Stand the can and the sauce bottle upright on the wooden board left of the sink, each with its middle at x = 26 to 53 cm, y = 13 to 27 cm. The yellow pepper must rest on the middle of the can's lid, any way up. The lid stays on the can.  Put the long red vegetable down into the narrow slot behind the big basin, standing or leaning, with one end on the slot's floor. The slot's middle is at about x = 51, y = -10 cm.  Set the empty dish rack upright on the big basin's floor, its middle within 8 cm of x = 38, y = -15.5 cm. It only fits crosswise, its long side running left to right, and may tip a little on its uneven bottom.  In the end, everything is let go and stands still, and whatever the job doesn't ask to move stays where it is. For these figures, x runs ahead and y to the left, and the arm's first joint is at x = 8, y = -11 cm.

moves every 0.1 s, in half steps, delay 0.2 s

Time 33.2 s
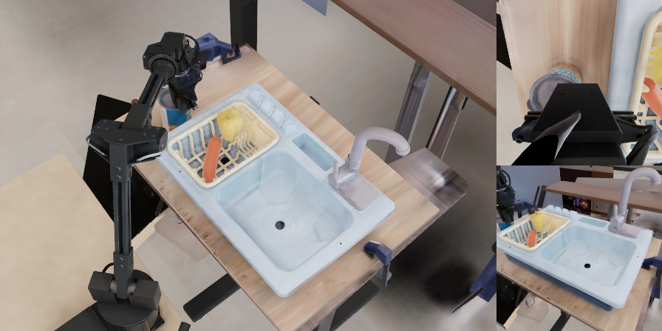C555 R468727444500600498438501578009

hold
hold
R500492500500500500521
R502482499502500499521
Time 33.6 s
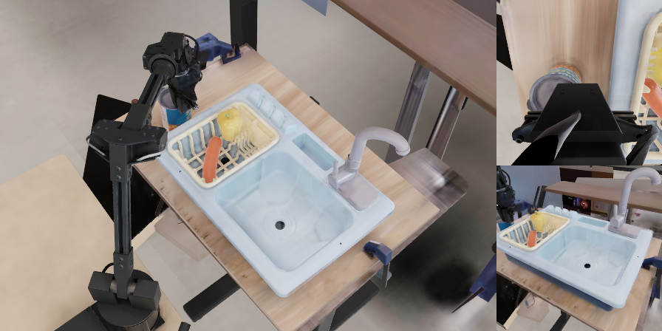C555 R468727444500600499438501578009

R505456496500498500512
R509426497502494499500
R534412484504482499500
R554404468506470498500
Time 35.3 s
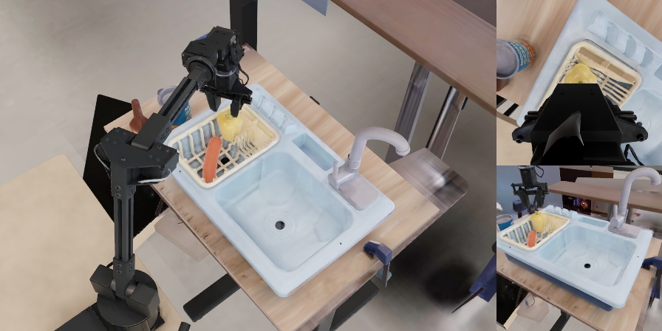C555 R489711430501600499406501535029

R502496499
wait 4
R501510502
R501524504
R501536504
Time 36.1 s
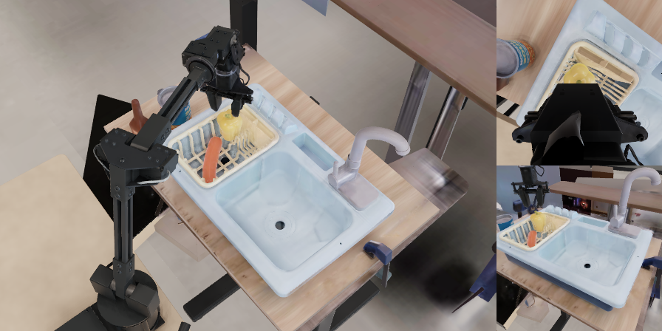C555 R489711429502600500407502535029

R500544506
R499536504496500501500
R501524502
R498518501497500503494
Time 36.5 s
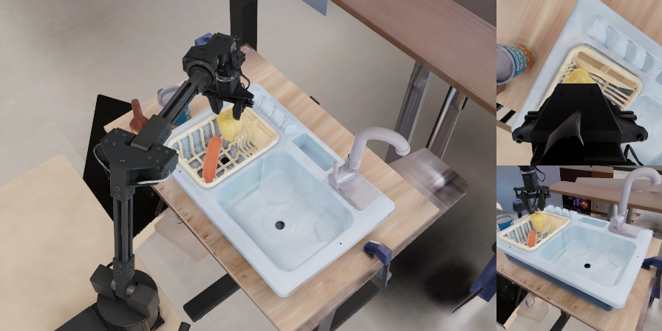C555 R490715430503600502406502535029

R498514501497500503494
R500510500496500501488
R500510500498500501488
R500508500498500501490
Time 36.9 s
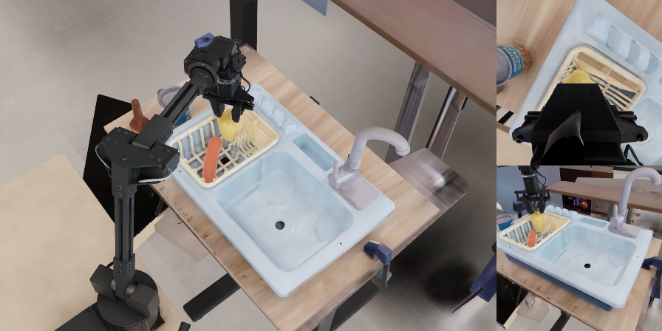C555 R490717431502600501406502535022

R500508500498500501492
R499506498498500501494
R499504498498500501495
R498504501
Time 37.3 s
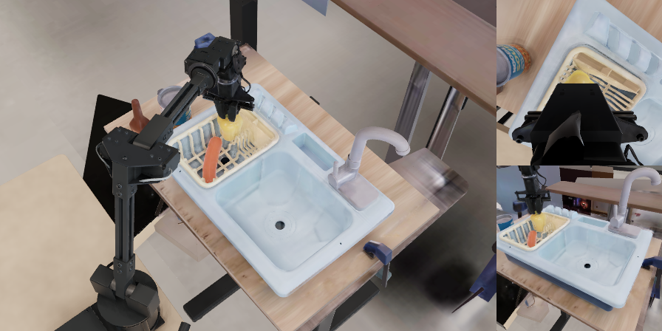C555 R490717431502600501407502535006

R498504501
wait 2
R500492500498500501504
R500482500
R499454504
R499430504
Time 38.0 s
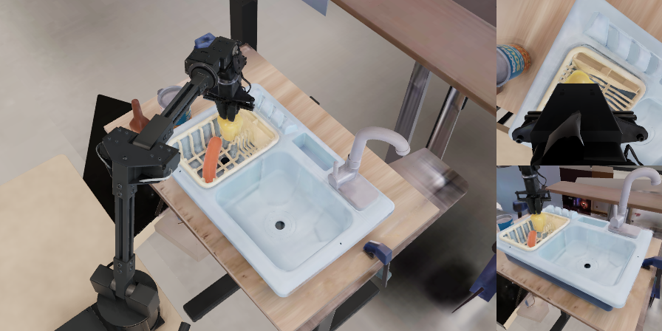C555 R490717431502600501407502536003

R489414512506500498500
R480414516508500497500
R453440529
R429460544
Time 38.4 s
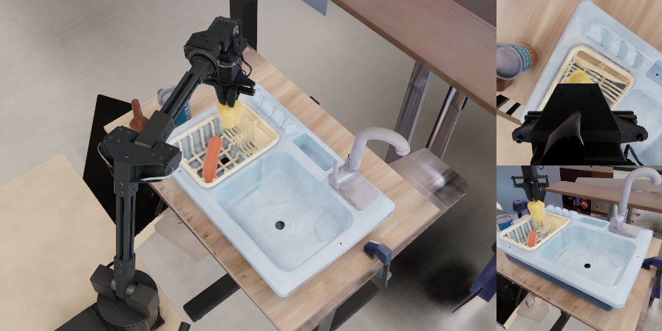C555 R490705431501600499407501536003

R399494557
R389520563502494499500
R399530557500494500500
R412528550502494499500
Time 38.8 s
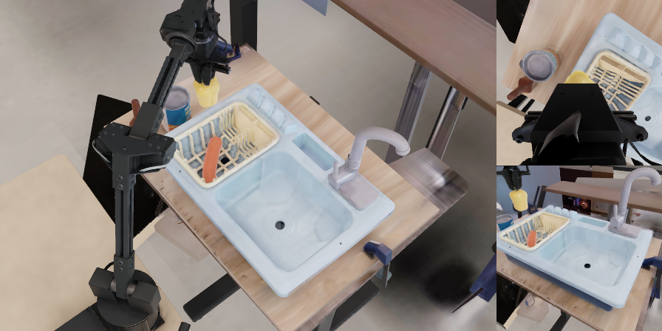C555 R477701439501600500408501538003

R442518533
R464508519
R484496510
R496490506
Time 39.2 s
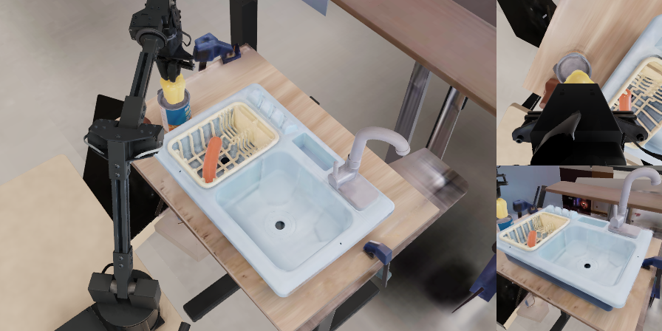C555 R462707446501600497407501536003

R498490505
R497488503
R497490503
R497490503
R499492503
R498492501
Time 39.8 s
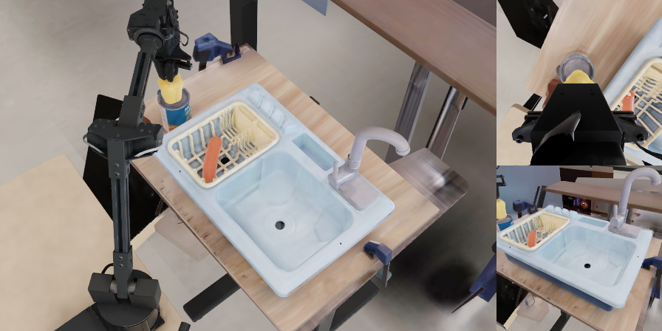C555 R461708447501600498407501536003

R498496501
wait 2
R503504501
R503508503
R505518502
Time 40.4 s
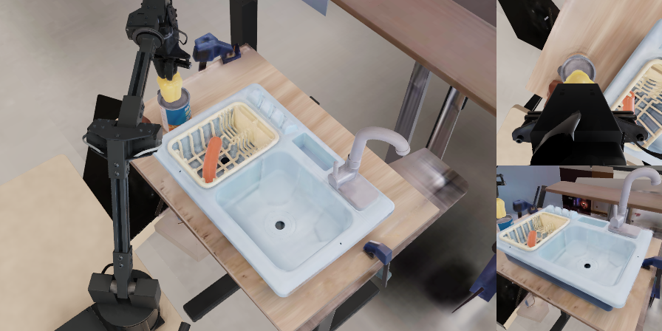C555 R461707447501600499407501536003

R508528504
R509530501
R511528500
R508522499
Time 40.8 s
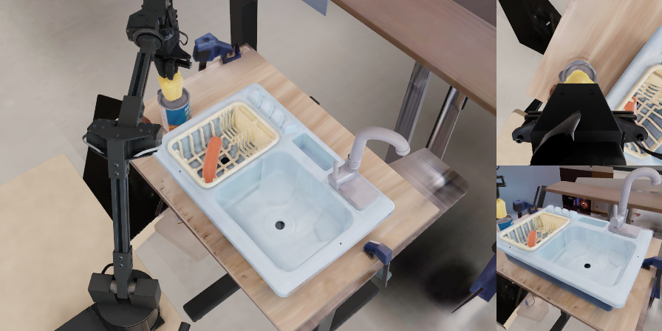C555 R461709449501600502407500536003

R506516498
R503512497
R503508497
R503508497
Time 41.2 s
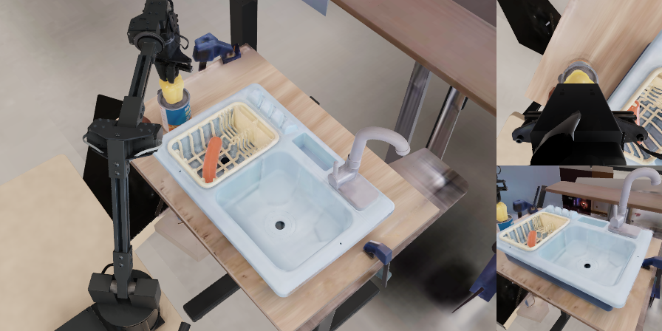C555 R461711450501600502407501535003

R503506497
R501506497
R502504499
hold
hold
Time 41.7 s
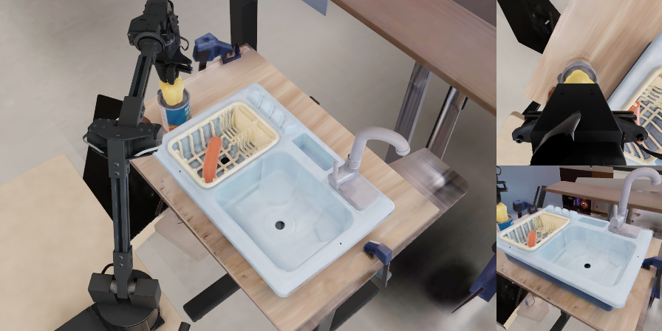C555 R461712449501600501406501535003

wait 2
R500490500498500501524
R500480500500500500524
R501466497500500500515
R504450494
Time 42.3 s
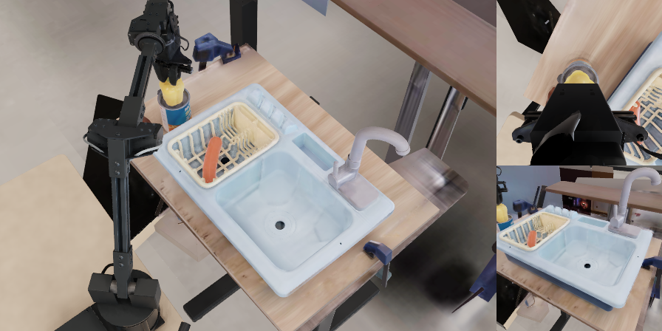C555 R461712450501600501406501535018

R518460474502492499500
R533480454502486499500
R554496426499482498500
R568496410502480499500
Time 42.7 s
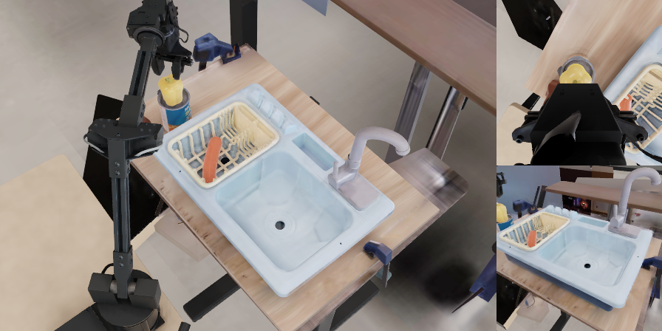C555 R462707446501600498404501530026

R570520403502482499516
R568544406504482499516
R552554424502486499509
R539554444502492499500
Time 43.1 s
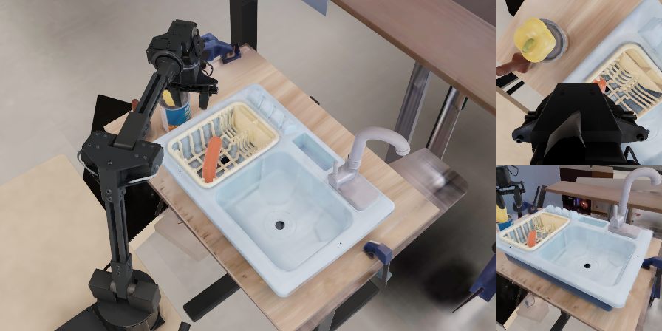C555 R474712430501600498401501512037

R521544469
R509536484
R502522495
R501512497
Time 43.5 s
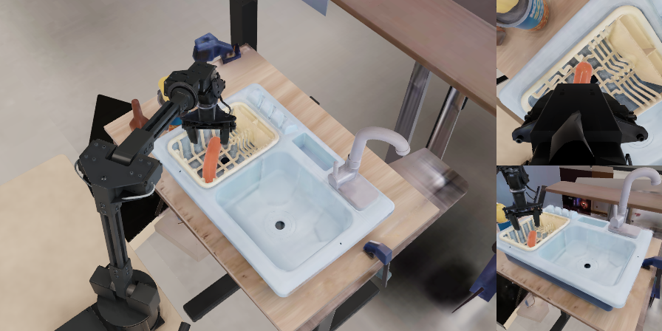C555 R480723420501600498400501506043

hold
hold
hold
hold
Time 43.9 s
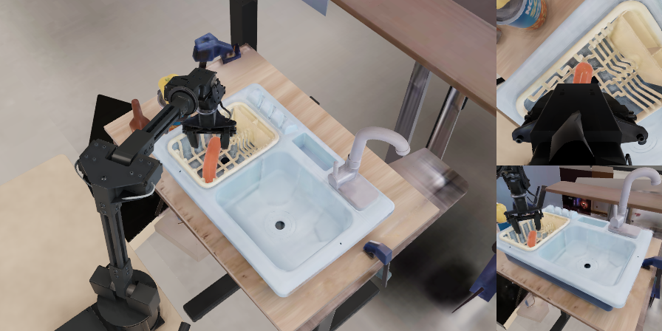C555 R480725420502600499400502506043

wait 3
R498508501
R498516501
R499530498499498503500
R497542499
R499542498
R497540497
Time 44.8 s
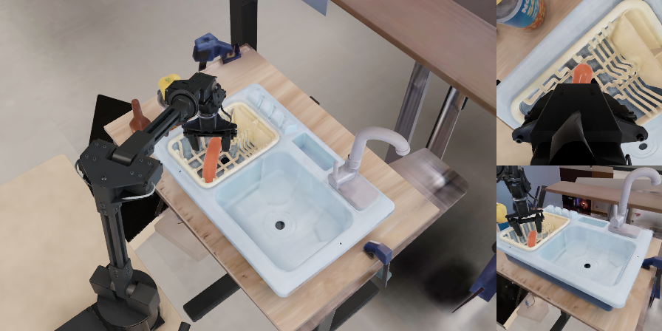C555 R481728420502600501400502505043

R497526499
R499516498
R500508500501500502460
R497506499501500502460
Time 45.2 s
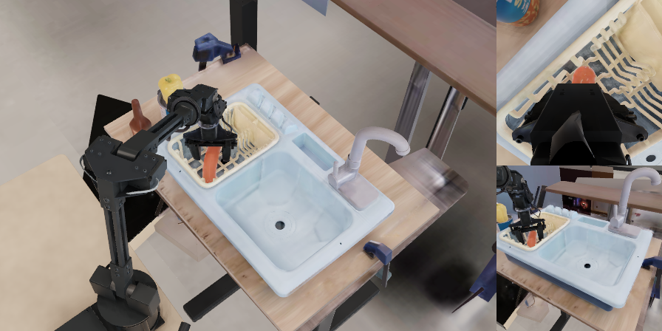C555 R481734420502600500400502505043

R498504501501502502473
R498504501499502503477
R497502499499500503477
R497502499501500502477
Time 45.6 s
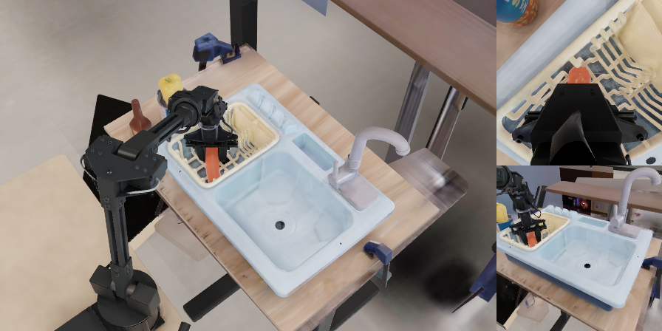C555 R481735420502600501400502504024

hold
hold
hold
R498492501
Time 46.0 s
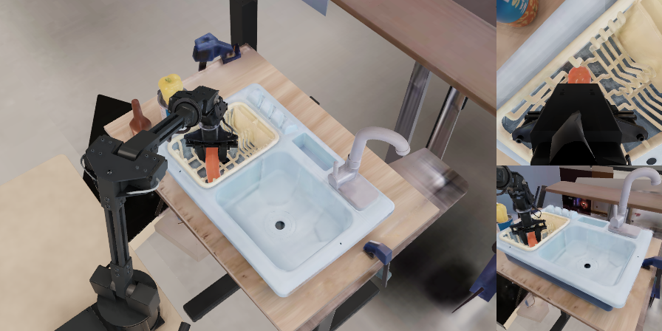C555 R481735420502600501400502505024

R498482501
R500450500
R500420500
R509400507509504495490
R516388509516506492490
R535394509534514484490
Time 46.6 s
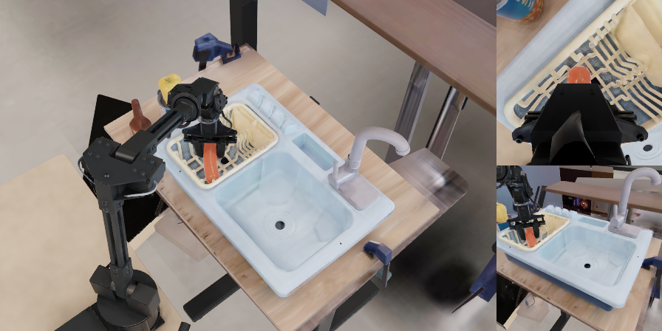C555 R480728419500600498400500505024

R554398508549522476490
R571422509558530471490
R577442509563532467490
R577466502563532467490
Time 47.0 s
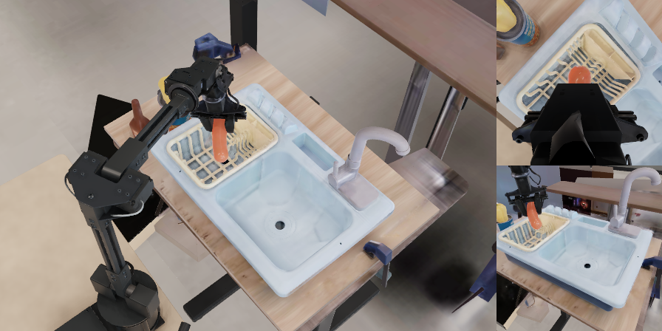C555 R488709421511597520402508515024

R575480501563532467490
R574484499561530468490
R573484497558526467490
R573492497559524469490
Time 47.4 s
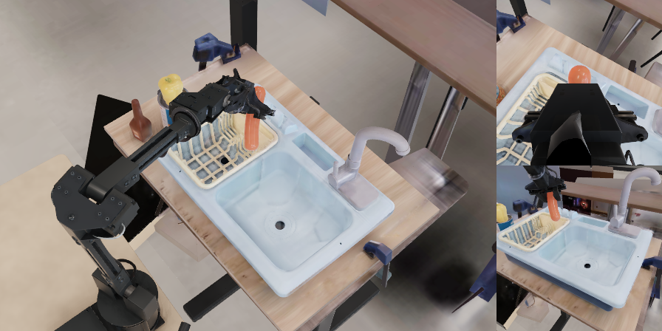C555 R504703424540573556411515543024

R576498499559524469490
R565510498550520474490
R555528500539514480490
R537522502525508487490
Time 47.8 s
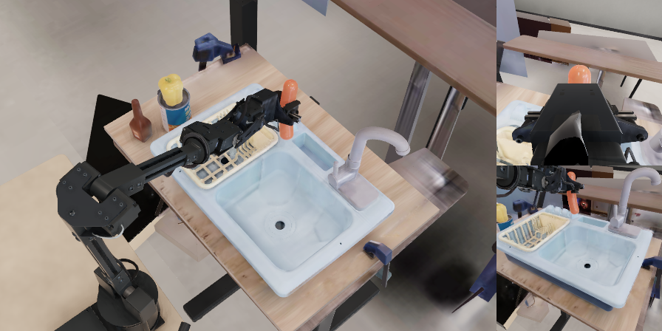C555 R519698423564529571424510564024

R522516501511504494490
R509506501505500496490
hold
R501496502
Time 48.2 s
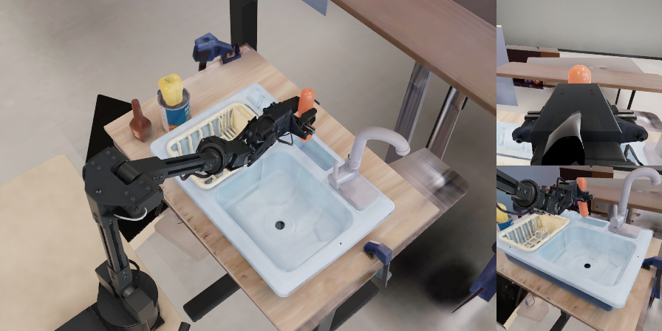C555 R525701423570512570429504570024

R501494502
R501494502
R500496500
R501496502
